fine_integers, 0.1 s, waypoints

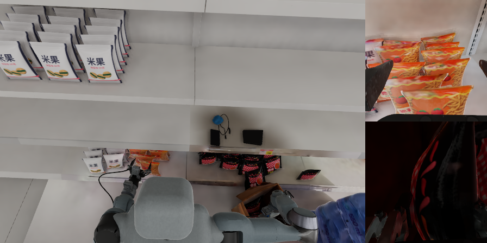R 118 -612 90, -32 0 -95, 86 43 -29, 47. L 413 199 385, 95 -17 -27, -18 -98 1, 101. Camera -82 -36 1602, 55 0 -84, 4 -100 2
11773,-61151,8981,-15250,-24076,2491,4701,41326,19908,38496,24023,-2094,18287,10140

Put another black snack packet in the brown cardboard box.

12361,-60492,8970,-15268,-24152,2224,5807,41326,19908,38496,24023,-2094,18287,10140
